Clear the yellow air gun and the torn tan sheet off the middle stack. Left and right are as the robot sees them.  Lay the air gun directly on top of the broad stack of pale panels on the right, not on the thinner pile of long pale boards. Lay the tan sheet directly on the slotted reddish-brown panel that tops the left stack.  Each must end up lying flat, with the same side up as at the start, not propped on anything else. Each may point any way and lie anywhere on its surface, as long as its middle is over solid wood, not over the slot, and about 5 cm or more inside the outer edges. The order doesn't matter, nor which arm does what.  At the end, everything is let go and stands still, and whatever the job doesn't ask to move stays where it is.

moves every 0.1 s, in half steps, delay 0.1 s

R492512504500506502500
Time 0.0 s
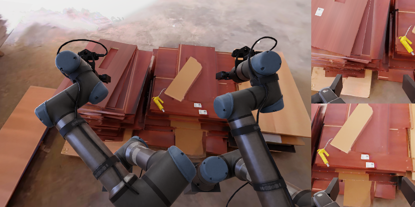C557 R587664393501585553600501496088 L427671393500589546600501499087

R487526509498514504500
R471550520496528508500
R462566526497536510500
R444594539495550514493
R439610544493558516493
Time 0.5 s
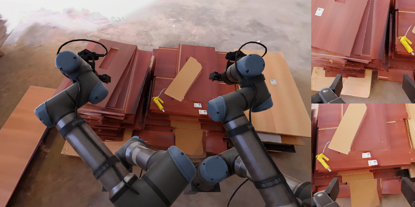C557 R581674396506586550597506477088 L427671393500589546600501499087

R429624548491566519490
R429626548493566518500
R427626549493566518493
R427628549493568518500
R427628549491568519493
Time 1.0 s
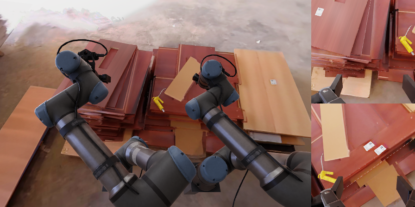C557 R565702407517591539571516432076 L427671393500589546600501499087

R427628549491568519500
R427628549491566521493
R423626549493568520500
R425626549493568518492
R425626549493568518500
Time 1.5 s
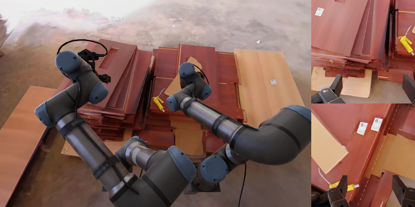C557 R548731418519596522522518404066 L427671393500589546600501499087

R425626551493568518492
R425626551493568520500
R425626549491566521493
R427626549491566521500
R435614544493560516491
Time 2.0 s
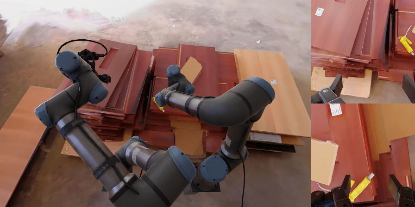C557 R531760429511599508466511407056 L427671393500589546600501499087

R440604540495554514494
R448594533497544510494
R450592533497540510500
R452592531496536506500
R452594531496534506500
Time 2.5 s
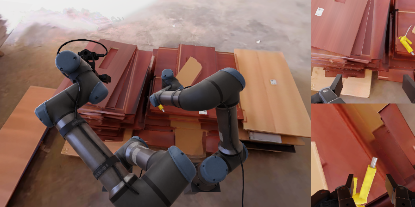C557 R518784438503600501432503427049 L427671393500589546600501499087

R456594529498532504500
R456594529500530504500
R463582524500524502500
R469572520500518500500
R483540511500510500500
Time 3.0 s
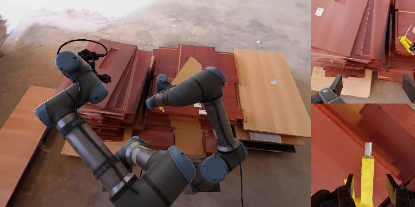C557 R508804444500600500417500445049 L427671393500589546600501499087

R490518505
hold
hold
R506518502
R514534503
R514544503
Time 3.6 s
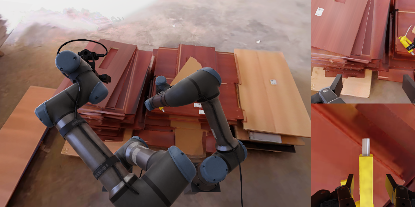C557 R507809446500600500415500447049 L427671393500589546600501499087

R508542502
R502542500
R502542500
R500526500500498500460
R500510500500498500460
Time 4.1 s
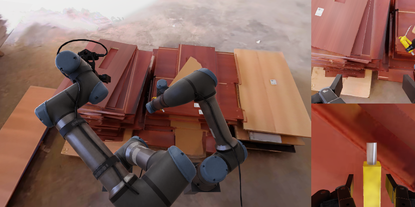C557 R509818446500600500415500447048 L427671393500589546600501499087

R500500500500498500460
R500500500500500500471
R500500500500500500476
R500500500500500500476
R500500500500500500476
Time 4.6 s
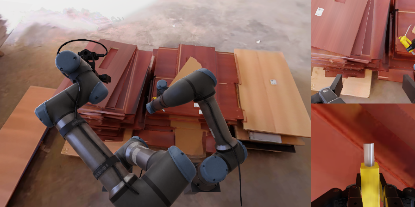C557 R509819446500600500415500447026 L427671393500589546600501499087

hold
R500474500
R500448500
R514414499
R528398498
R566416494500498500490
R592444490
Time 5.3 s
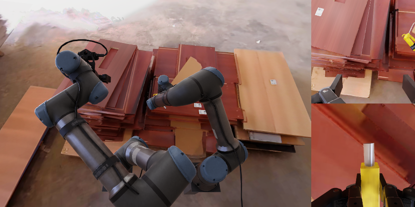C557 R512804445500600500416500447025 L427671393500589546600501499087

R627480486500496500490
R641492487500496500490
R653502485500494500490
R653502485
R653502485500494500490
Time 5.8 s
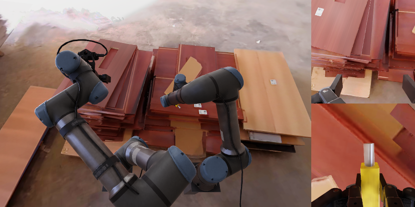C557 R542800442500600499417500444025 L427671393500589546600501499087

R655502487
R655502487500494500490
R655504485
R655504485502494500490
R653504485
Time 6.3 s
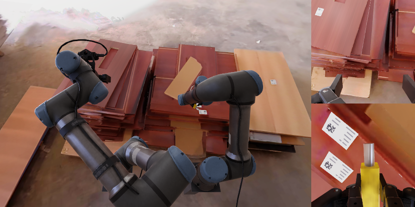C557 R578802439500600499420500441025 L427671393500589546600501499087

R655504485500494500490
R655506483
R655506483500494500490
R655506483
R655506483500494500490
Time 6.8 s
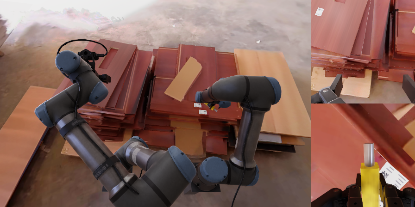C557 R614802435500600500422500438025 L427671393500589546600501499087

R655506483
R653508483498494500490
R653508485
R655508483500494500490
R655506483
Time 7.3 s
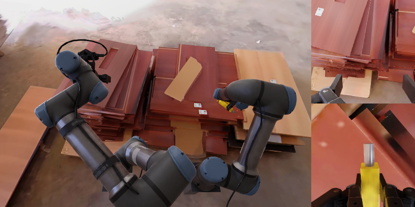C557 R650804431500600500424500435025 L427671393500589546600501499087

R655508483500494500490
R653508483
R655508483500494500490
R653506483500494502490
R651508483500494502490
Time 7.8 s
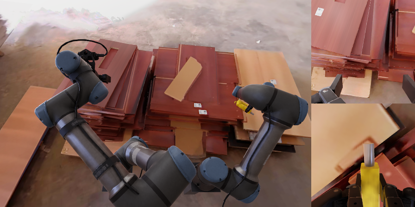C557 R686805428501600500427501432025 L427671393500589546600501499087

R649508483
R629512484498496500490
R611516487
R587536489
R577552489500498500490
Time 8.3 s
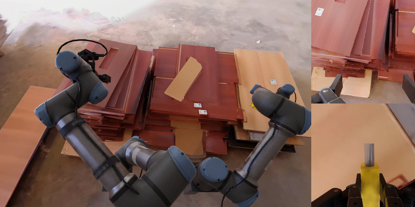C557 R717807425500600500429500429025 L427671393500589546600501499087

R546578491
R522590495
R504584498
R502566500
R500546500
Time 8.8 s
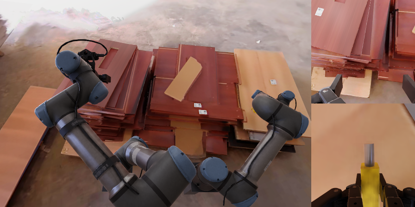C557 R725824424500600500430500429025 L427671393500589546600501499087

R500540500
R500522500
R500510500
hold
hold
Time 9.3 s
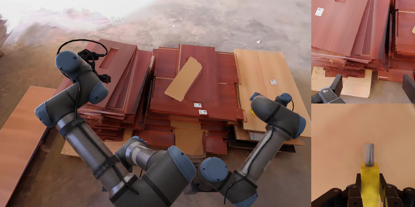C557 R725830423500600500430500429025 L427671393500589546600501499087

R500500500500500500524
R500500500500500500524
R500500500500500500524
R500500500500500500514
hold
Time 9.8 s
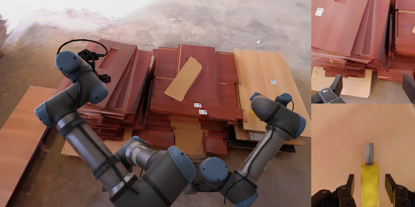C557 R725830423500600500430500429048 L427671393500589546600501499087

hold
hold
R500476500
R500452500
R496412500
R494390502
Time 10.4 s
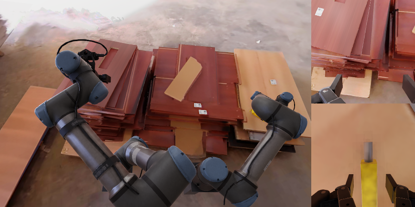C557 R725825423500600500430500429049 L427671393500589546600501499087

R471386514502506500500
R447396523504510500500
R410430536508518500495
R390454543510522499495
R371480550510526501492
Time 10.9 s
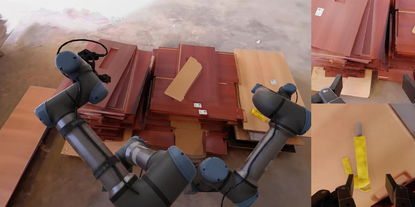C557 R714804428500600503425502434046 L427671393500589546600501499087

R365486554510526501500
R359492555512526501494
R359492555512526499500
R359492555512528499494
R361492555510528499500
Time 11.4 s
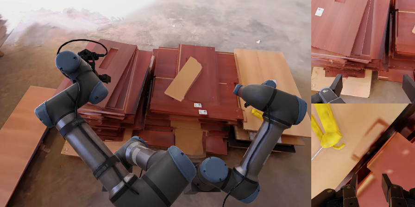C557 R682802440501599511413506452038 L427671393500589546600501499087

R361492555512528501494
R361492555512526501500
R359492555512526501494
R361492553510526499500
R361492553510528499494
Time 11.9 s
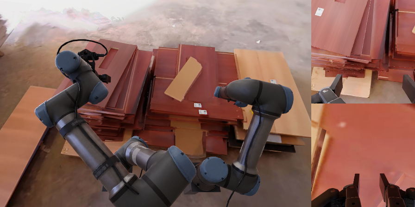C557 R649801453504598520404509473030 L427671393500589546600501499087

R361494555512528499500
R359494555512528501493
R359494555512528501500
R361492553510528501493
R361492553510526499500
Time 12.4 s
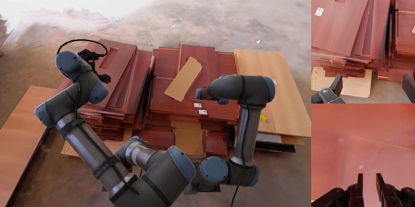C557 R617800465509596527401510496021 L427671393500589546600501499087

R361494553510526499494
R359496553512526499500
R359498553512528501494
R361498553512528501500
R361498553510528501494
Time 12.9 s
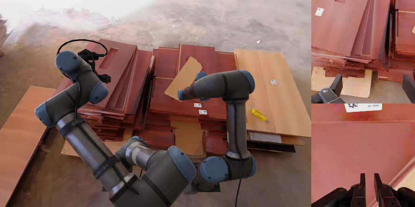C557 R585799478515593533402509518013 L427671393500589546600501499087

R361498551510526499500
R361498551510526499494
R361498551510528499500
R373500548510526501492
R382500543508524502495
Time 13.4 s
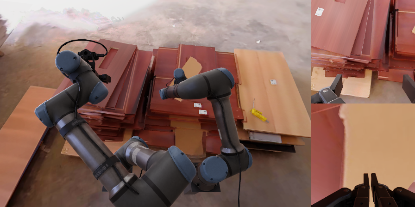C557 R553798490522590537409506540006 L427671393500589546600501499087

R404506534506516500495
R416512529504514500500
R429526526504508500500
R431534526502508500500
R441542522
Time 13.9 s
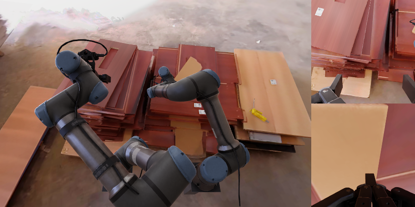C557 R531800498526589538414504551000 L427671393500589546600501499087

R449542517
R472528508
R488512503
hold
hold
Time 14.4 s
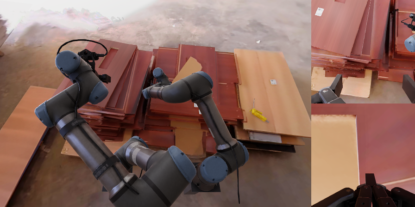C557 R523806501527589538415504552000 L427671393500589546600501499087

R500516496
R500532492
R500538494
R500536496
R506526494
R511518489502498500500
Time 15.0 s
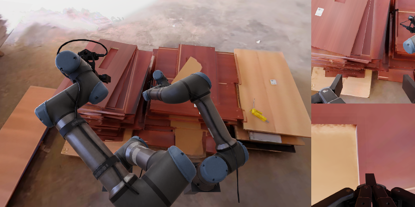C557 R523812500527589538415504552000 L427671393500589546600501499087

R519510483
R525502480500496500500
R527496478500494500500
R527494476500492500500
R526496474500492500500
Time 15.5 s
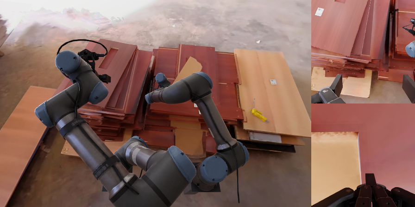C557 R528815496526588539413504549000 L427671393500589546600501499087

R526496472500490500500
R530496468500488500500
R532496464500488500500
R538494462500486500500
R540496462500486500500
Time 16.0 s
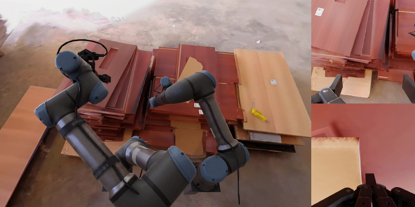C557 R535814488523588541409504542000 L427671393500589546600501499087

R548496459500484500500
R549496457500484502500
R555496455500482502500
R559496454502480500500
R563496456502480500500
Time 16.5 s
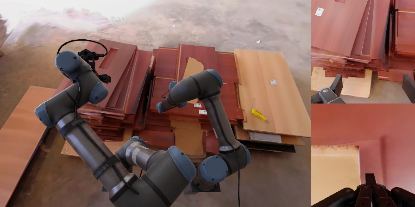C557 R546814478516589543404504529000 L427671393500589546600501499087

R564496458500480500500
R566496460500480500500
R566496462500480500500
R568496464500480500500
R570496466500482500500
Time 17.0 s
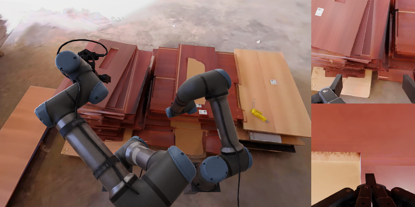C557 R561814468509588546401504513000 L427671393500589546600501499087

R570496468500482500500
R570496470500482500500
R573496474500480500500
R575498475502480500500
R575496479502480500500
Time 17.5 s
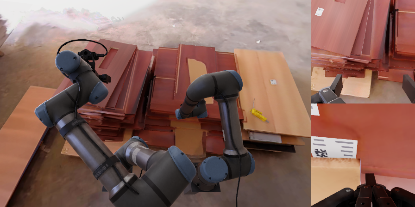C557 R577814461502589546400504498000 L427671393500589546600501499087

R573498480500482500500
R565502480498484500500
R555502485498488500500
R500500500500500500500
R500500500500500500500
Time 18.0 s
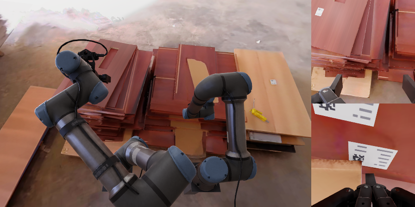C557 R589813458497588547401504487001 L427671393500589546600501499087

R458500509
R464500508
R494502500
hold
hold
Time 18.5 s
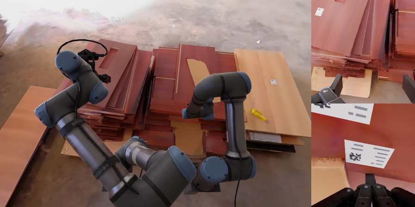C557 R586813459498588547401504488001 L427671393500589546600501499087

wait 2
R502476502
R502450504
R523446541502500500500
R543460578506500502500
R565476614508500504500
R572484622508500504500
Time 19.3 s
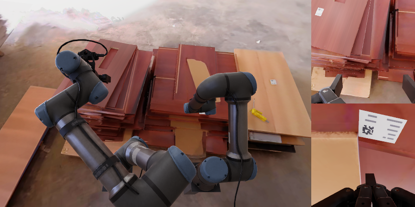C557 R591805468497587549401503488001 L427671393500589546600501499087

R576486630508500502500
R576486630508502502500
R574488630508502502500
R574488630508500504500
R574488628508500504500
